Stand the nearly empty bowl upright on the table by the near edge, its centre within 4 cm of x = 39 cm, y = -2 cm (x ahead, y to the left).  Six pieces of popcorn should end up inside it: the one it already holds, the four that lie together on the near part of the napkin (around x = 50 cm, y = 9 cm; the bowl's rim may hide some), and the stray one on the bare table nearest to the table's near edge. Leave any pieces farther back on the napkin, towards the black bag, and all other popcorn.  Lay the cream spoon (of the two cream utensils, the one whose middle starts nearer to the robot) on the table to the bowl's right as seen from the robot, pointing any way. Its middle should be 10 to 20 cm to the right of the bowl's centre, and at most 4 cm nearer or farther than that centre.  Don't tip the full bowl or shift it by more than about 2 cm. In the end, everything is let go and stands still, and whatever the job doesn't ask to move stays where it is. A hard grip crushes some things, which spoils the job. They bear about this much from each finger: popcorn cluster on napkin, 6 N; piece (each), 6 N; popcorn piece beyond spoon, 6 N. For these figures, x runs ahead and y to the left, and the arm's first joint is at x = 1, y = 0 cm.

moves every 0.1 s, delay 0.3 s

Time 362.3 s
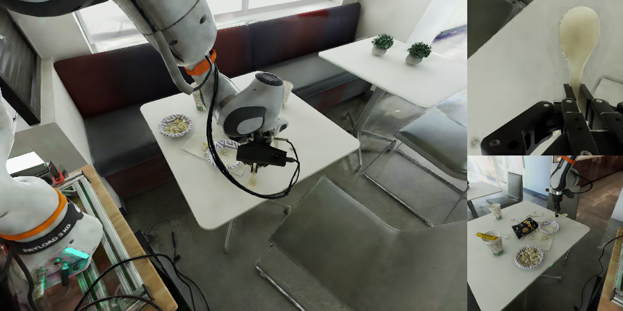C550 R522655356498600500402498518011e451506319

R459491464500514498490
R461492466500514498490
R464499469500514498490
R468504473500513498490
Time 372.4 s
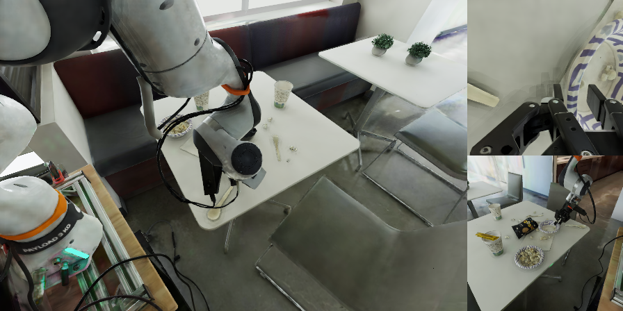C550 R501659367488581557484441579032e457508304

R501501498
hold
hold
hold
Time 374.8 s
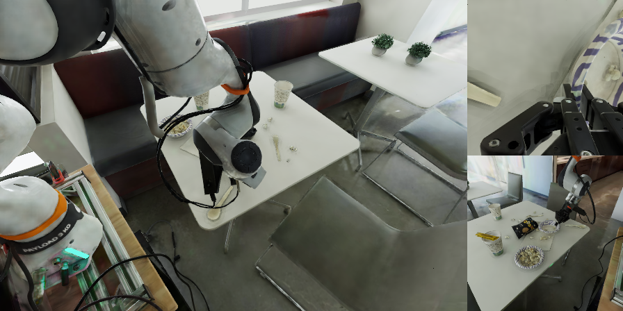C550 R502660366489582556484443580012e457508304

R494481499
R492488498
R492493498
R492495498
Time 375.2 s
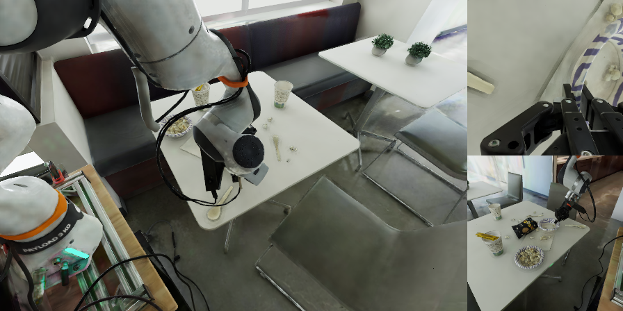C550 R504655367490582556484443581012e455505304

R493495499
R495495499
R497496499
R499497499
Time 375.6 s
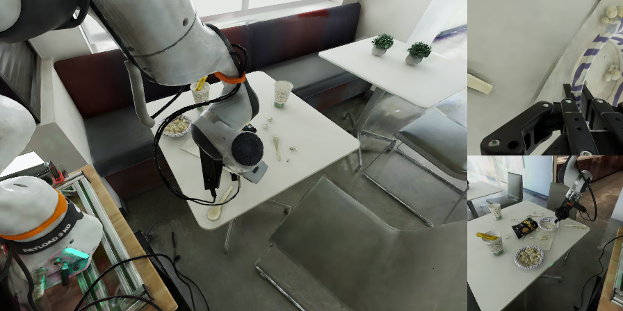C550 R502654367489582556484443581012e453504305

hold
hold
hold
hold
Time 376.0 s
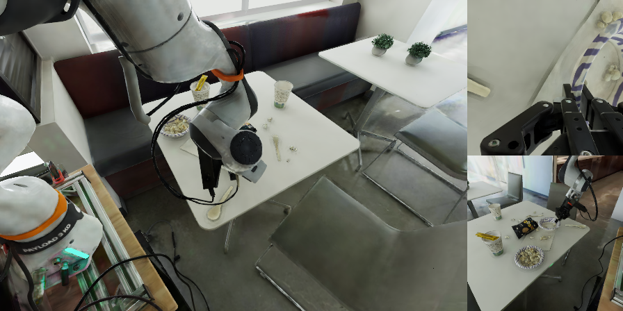C550 R501653367489582556484443580012e452503305

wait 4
R492501491500498500490
R484500482500497500490
R475499471500495500490
R469497464501494499490
R474495469501494498490
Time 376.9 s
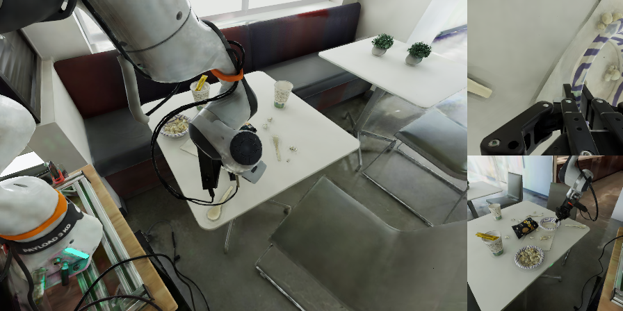C550 R500653366488582556484443581012e452503304

R473494468501494498490
R472494469501493498490
R475495473500494498490
R476498474500494497490
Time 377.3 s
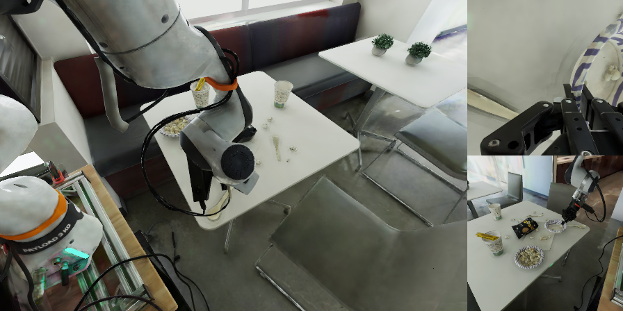C550 R492654356484582556482442580012e449500301

R479501478500494497490
R482502480501494497490
R485503483501495498490
R491501487501496498490
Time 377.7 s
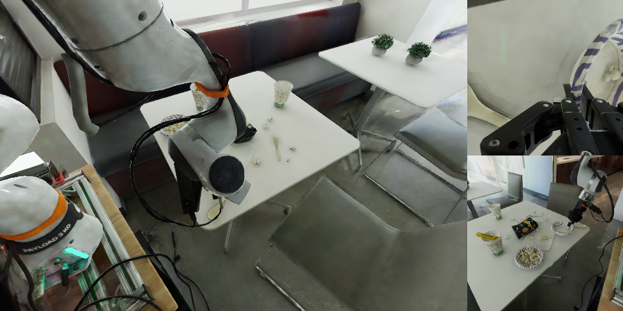C550 R484654348482582554478443579012e446498300

R495503491501497498490
R498505495501497497490
R499507496501497497490
R499509497501498497490
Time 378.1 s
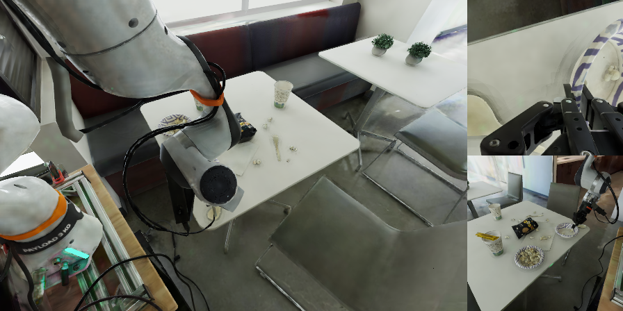C550 R480656344480582554476443578012e445497299

R500511497
R501511497
R503511498
R505511498
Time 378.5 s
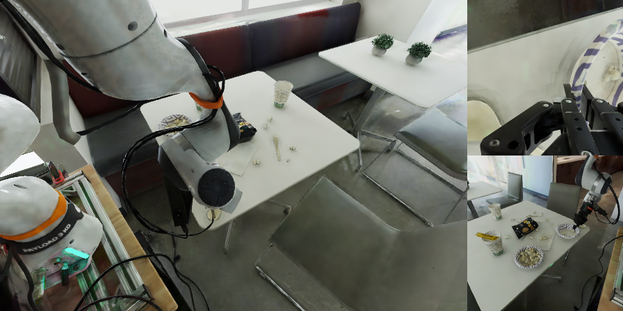C550 R479657343479582554474442578012e446497298

R506510499
R507509500500500497490
R508508500500500497490
R509507500500500497490
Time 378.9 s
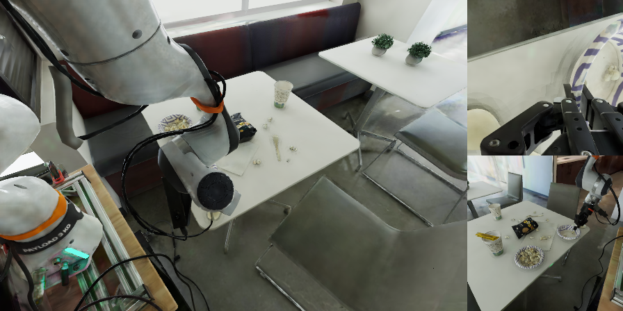C550 R478658342479581554474442577012e447498298

R509507500500500497490
R509507500500500497490
R508506500500501497490
R507505501
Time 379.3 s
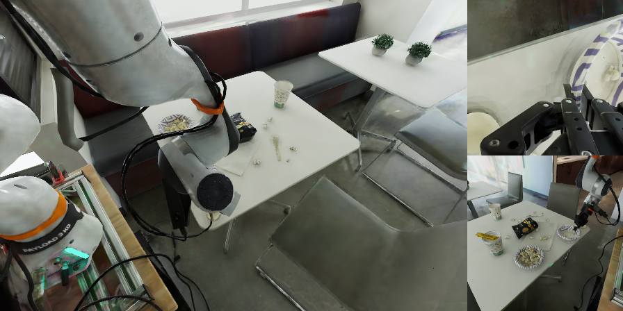C550 R477658342478581554474442577012e447499298

R504503501
R502501501
hold
hold
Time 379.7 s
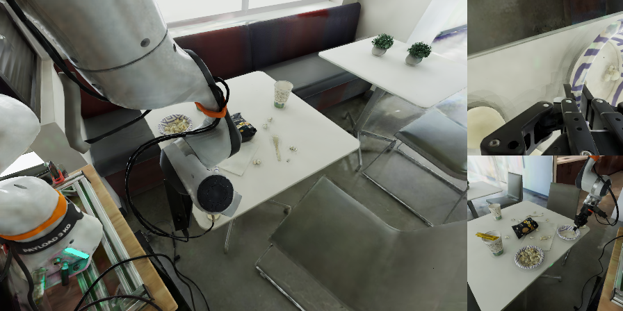C550 R479660342480582554473442577012e449499298

hold
R500499501500500500525
R499499501500500500525
R499499501500500500525
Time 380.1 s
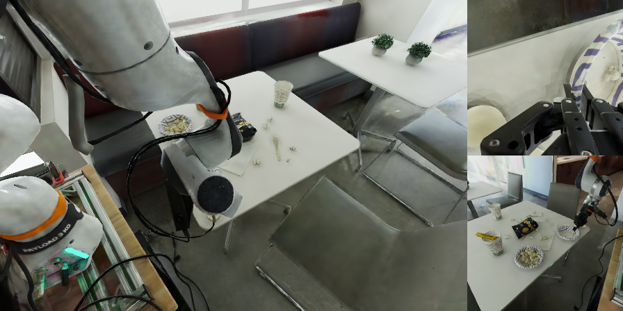C550 R480660342481582554473442577012e449500298

R499499500500500500515
R500499499500500500505
hold
hold
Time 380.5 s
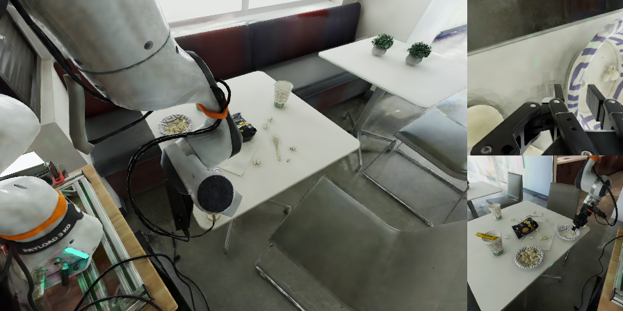C550 R480660342481582554473442577037e449500298

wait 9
R501487495
R504475491
R503470499499493498507
R500467508498487497507
R494474520496482496505
R490482529495479496500
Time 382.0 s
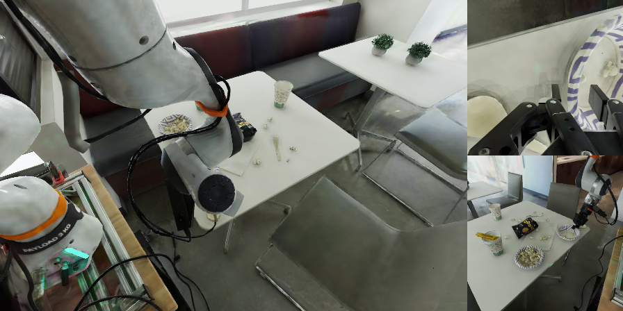C550 R482658342482582554471443577037e447499298

R487489535494477495500
R489495535494477495500
R494498534494477494500
R498500534494478493500
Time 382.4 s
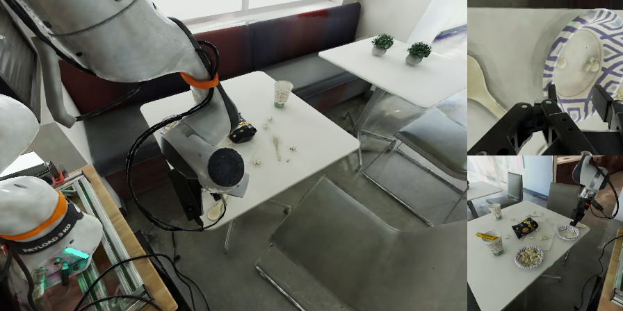C550 R481651348477585548452447570043e441495302

R500501534494478493500
R500502535495478493500
R500504536495478493500
R501505536495478493500
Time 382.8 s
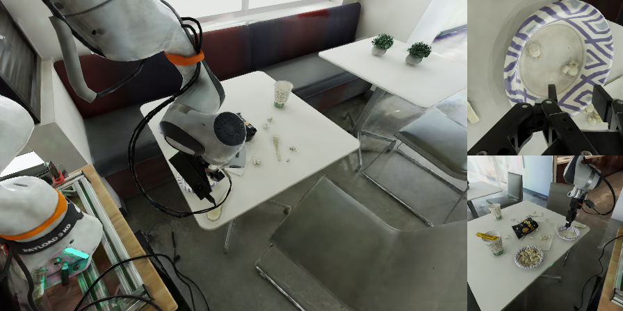C550 R479649359472589537432455557043e439494307

R501507537495478493500
R502508537495478493500
R502508537495479493500
R503509536495479493500
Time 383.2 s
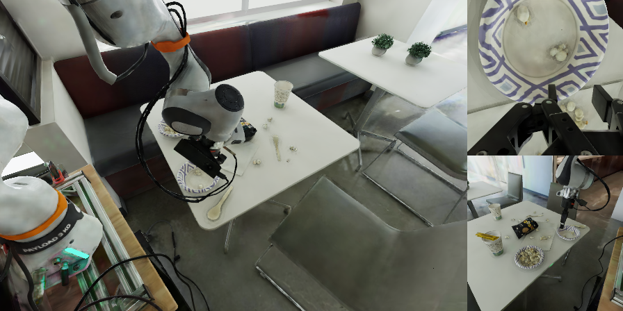C550 R478648368472592527418462542043e438495311

R503509536495479492500
R503509536495478492500
R503510536494478492500
R503511536494478493500
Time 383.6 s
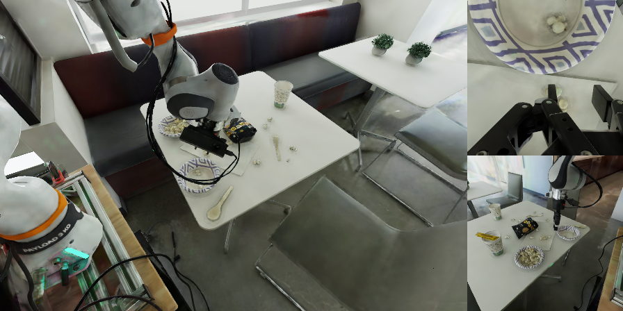C550 R477648379474595517407471522043e439496317

R503512534494480493500
R503512529495483495500
R503512523495486496500
R504511513495491498500
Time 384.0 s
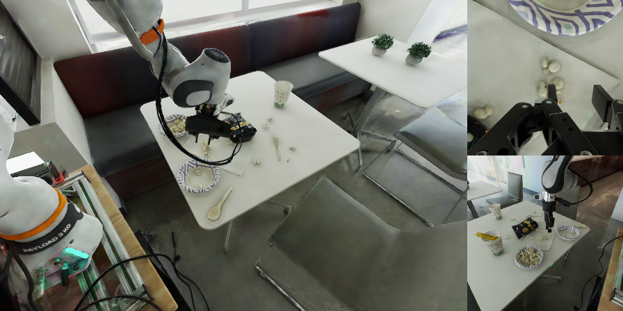C550 R476649391481598507402481496043e439499323

R504511509495492498500
R504510508495493498500
R504510508495493498500
R503510508495494499500
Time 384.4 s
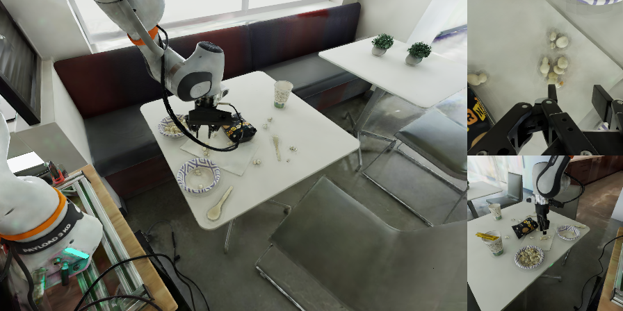C550 R476650397485599504402486483043e439501328

R502510508495494499500
R503510508495494498500
R503510506495495498500
R503509503495497499500
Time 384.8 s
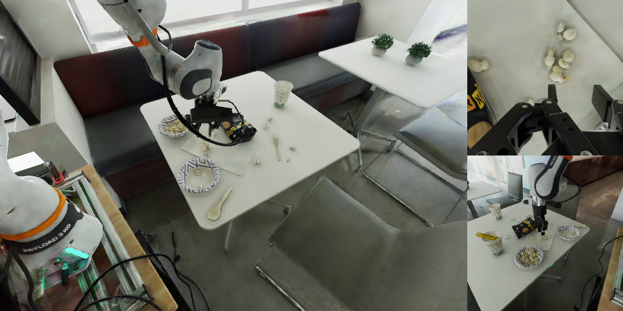C550 R476651400487599502404487476043e440502330

R503508501496499500500
R504507499496500500500
R504507498496501500500
R503507497496501500500
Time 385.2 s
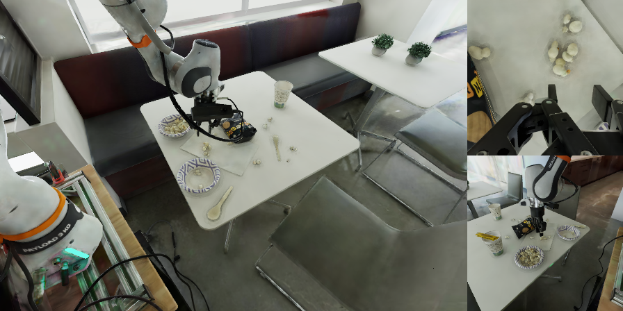C550 R475651402488599500405489472043e440503331

R503507497496500500500
R502506499497500500500
R501505500
R500503501
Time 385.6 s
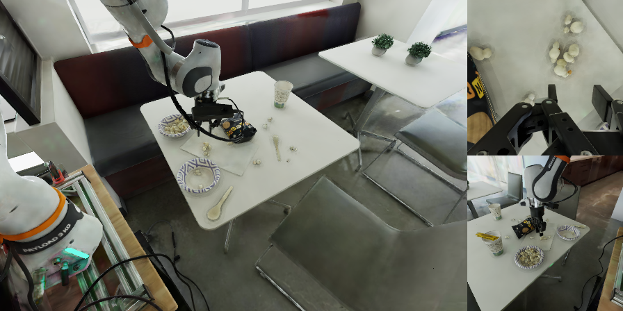C550 R476652402488599498405488472043e440504332

hold
hold
hold
R500498499
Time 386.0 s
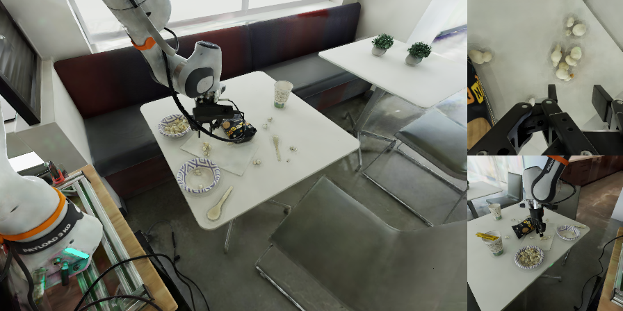C550 R476653402488599497405488472043e441505333

R500498499
R500498499
hold
hold
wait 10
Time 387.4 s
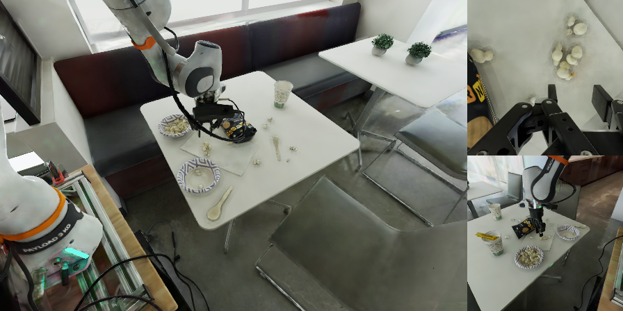C550 R477653402488599497405488472043e441505333

R499508498500501500500
R500514497500502500500
R500519497
R500519500
R500520503
R501519505
R502519507
R502517507
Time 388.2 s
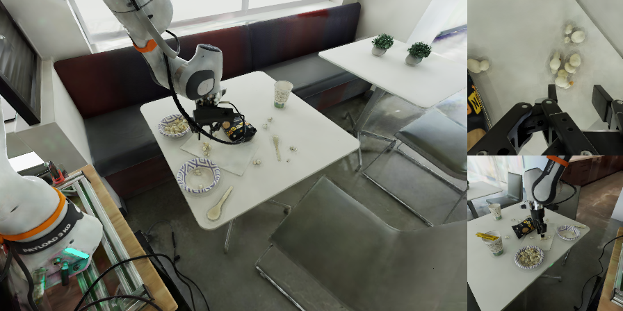C550 R476656400487599495405486474043e442506334

R502517507
R502516507
R502515508
R502514508
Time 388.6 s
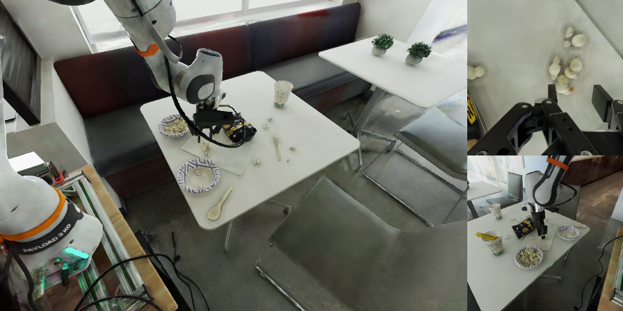C550 R476658399487599495405486474043e443507334

R503513509
R503511509
R503510509
R503509509
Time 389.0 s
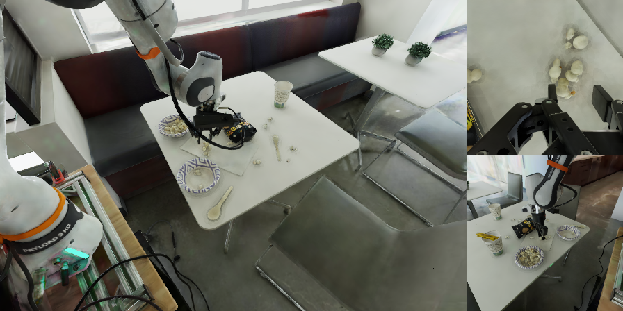C550 R476660399487599495405486474043e444508335

R503509509
R503509509
R503508507
R502506505
R502503503
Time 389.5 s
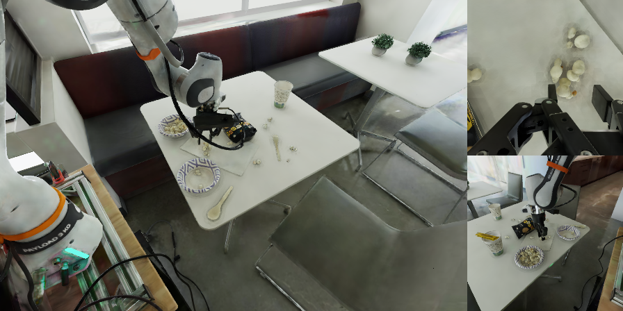C550 R476661399487599496404487474043e444509335

R502501502
hold
hold
hold
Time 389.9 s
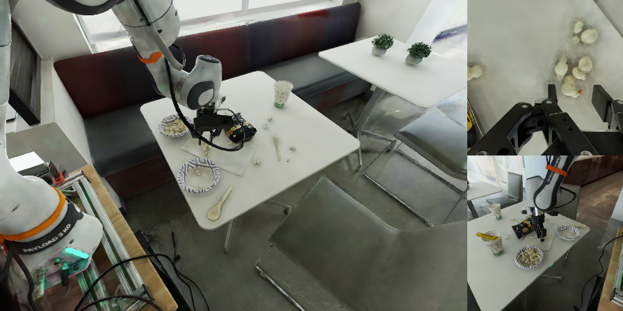C550 R476663401488599497404488474043e445510337

hold
hold
R499499499
R499499499
R499499499
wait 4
R499499499
hold
R499499499
R499499499500501500480
R499499499500501500480
R499499499500501500483
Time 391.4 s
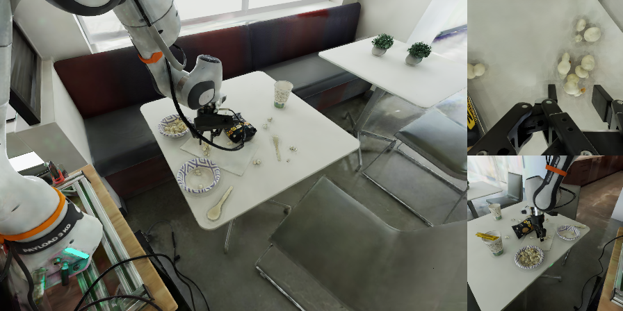C550 R477663401488599497404488474043e445511337

R499499499500500500493
R499499499
hold
R499499499
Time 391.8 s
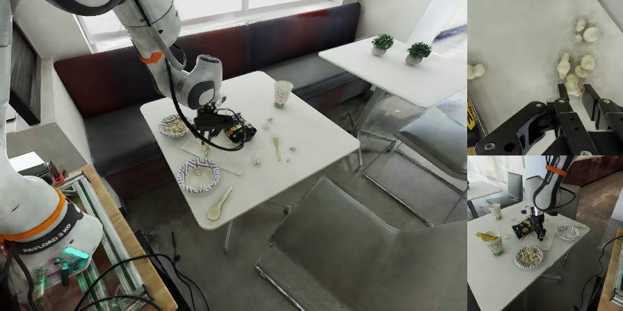C550 R477663401488599497404488475023e445511337

R499499498
hold
hold
hold
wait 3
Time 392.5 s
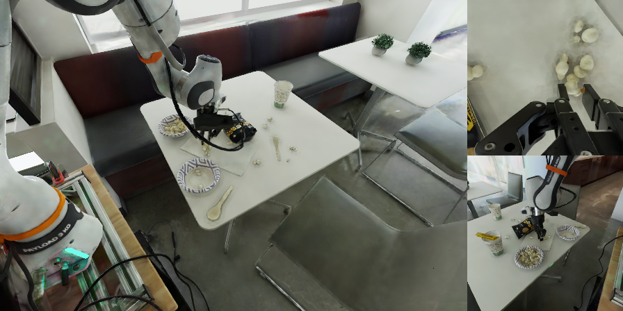C550 R476663401488599497404488475023e445510336

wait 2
R501493501
R501486501
R500470500
R499456499
R497462498
R495473498
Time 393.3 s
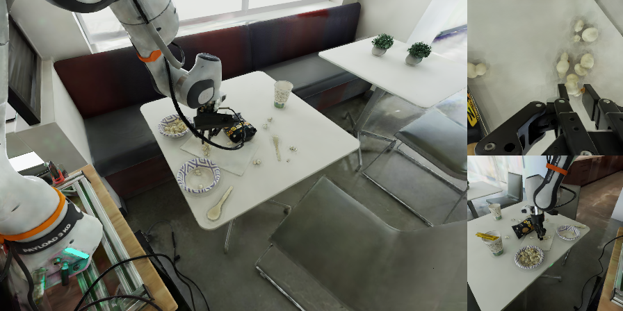C550 R477660401490599498404489474023e443508335

R494487497
R493497497499501503500
R494501498500501504500
R495501500500501504500
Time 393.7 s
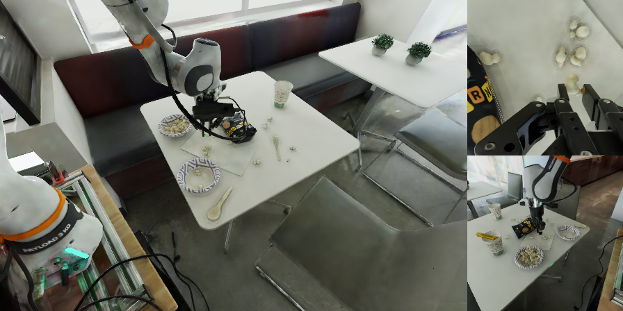C550 R478650401491600497404491474023e440504332

R497500501
R499500502
R500500502
R501500503
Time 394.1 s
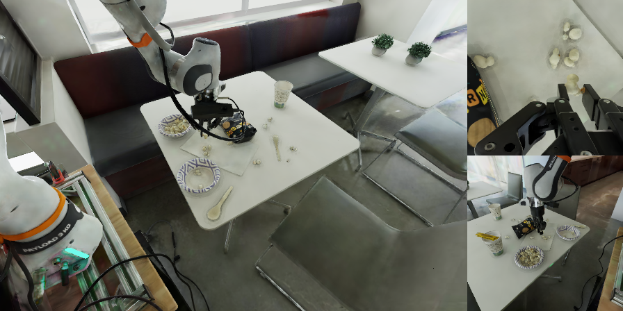C550 R476651400489599497404488475023e439503332

R501500503
R502500503
R502501502
R502501502
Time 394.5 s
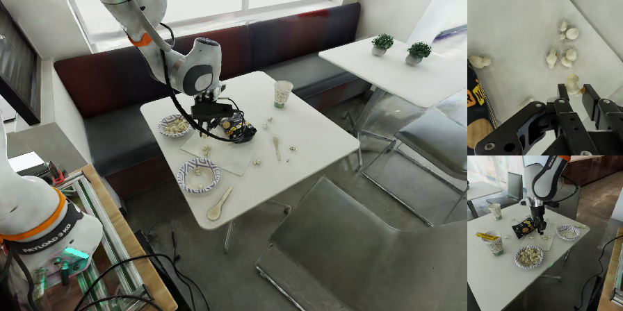C550 R476650400488599497404487475023e439503331

R501502501
R501502501
R500502501
hold
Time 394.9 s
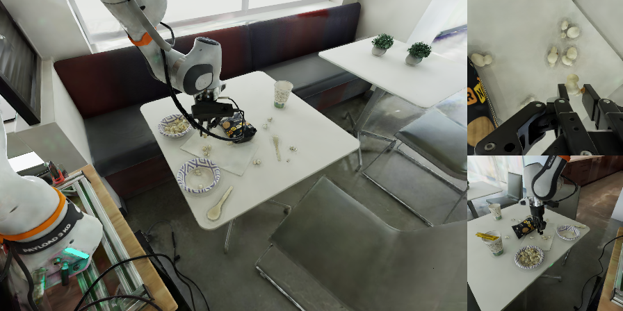C550 R476650401488599497404488475023e439503331

hold
hold
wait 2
R501499486500500499500
R501499473500500498500
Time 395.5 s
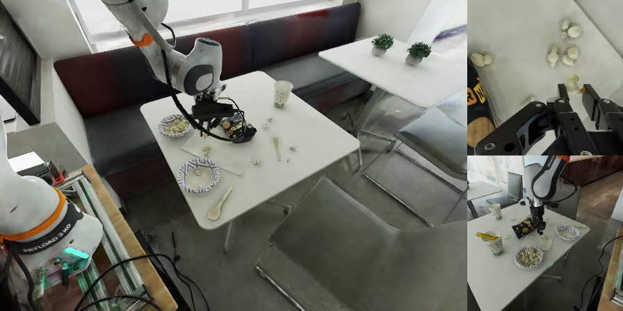C550 R476651401488599497404487475023e440503331

R501499458500500497500
R501497448501500495500
R501494448502500494500
R499492446502500494500
R498491445502499493500
R498491448502499493500
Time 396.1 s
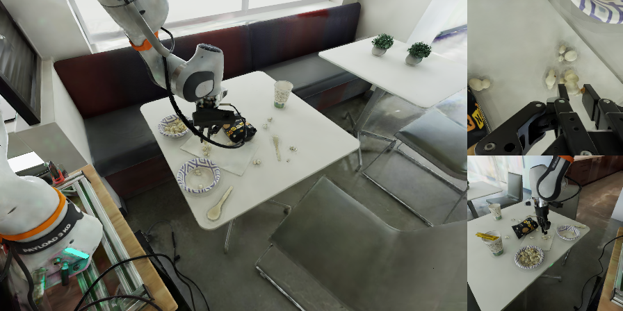C550 R478653390488599496404487475023e440501328

R498491447502499493500
R498491446502499493500
R498492449502499493500
R499498452502499493500
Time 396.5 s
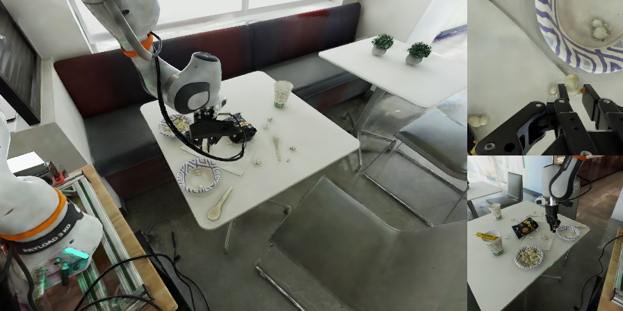C550 R478652377491600497404490475023e437497323

R499504458502499494500
R499507464502498494500
R500508470502498494500
R500505479502498495500
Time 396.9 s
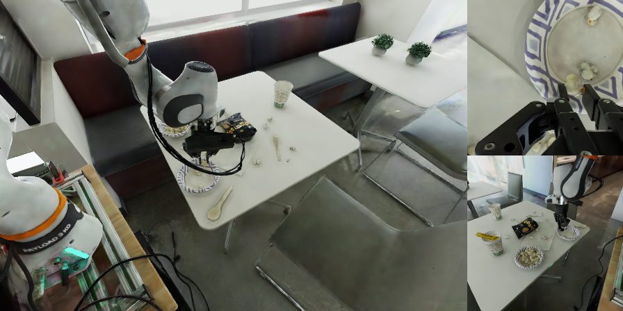C550 R479653365493600498403493476023e435495319

R500507487502498496500
R500508492502498496500
R500510494501498496500
R500511495501499496500
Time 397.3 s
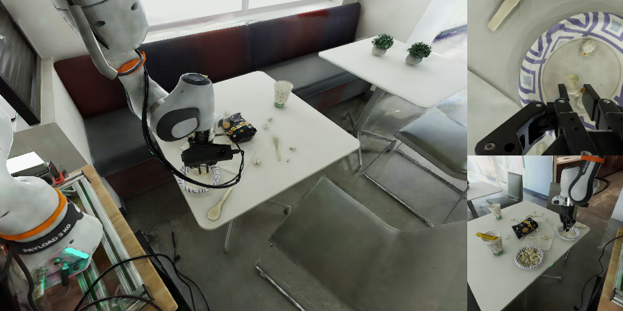C550 R479656357496600499403496476023e436495317

R499511497501499497500
R499510499502500497500
R499510499502500497500
R500507500501500496500
